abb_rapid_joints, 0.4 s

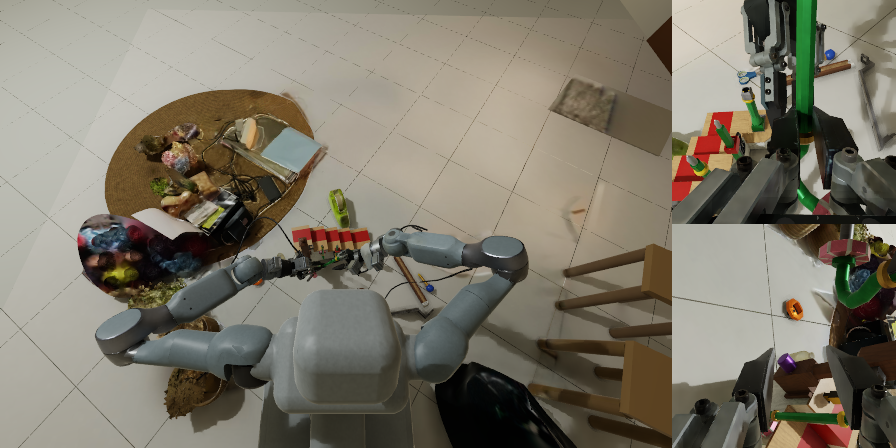R joints 29 43 -98 106 2 28 -11, 330 24 342, -13 80 -58, 46 57 68, 36. L joints 23 -8 42 -126 -46 2 27, 311 55 407, 20 -85 -48, -98 -19 -7, 10. Camera 27 25 1453, 41 -1 -91, 0 -100 2
T_ROB_R: MoveAbsJ [28.5,43.0,-98.4,106.1,1.6,27.7,-10.9], vmax, fine, tool0;
T_ROB_R: g_MoveTo 35.9;
T_ROB_L: MoveAbsJ [23.2,-8.2,41.8,-125.7,-45.7,2.4,27.4], vmax, fine, tool0;
T_ROB_L: g_MoveTo 10.1;

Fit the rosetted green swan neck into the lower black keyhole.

T_ROB_R: MoveAbsJ [15.6,44.5,-95.8,99.9,9.4,28.3,-5.0], vmax, fine, tool0;
T_ROB_R: g_MoveTo 35.7;
T_ROB_L: MoveAbsJ [24.2,-19.4,44.9,-106.9,-23.1,-23.7,40.4], vmax, fine, tool0;
T_ROB_L: g_MoveTo 0.0;
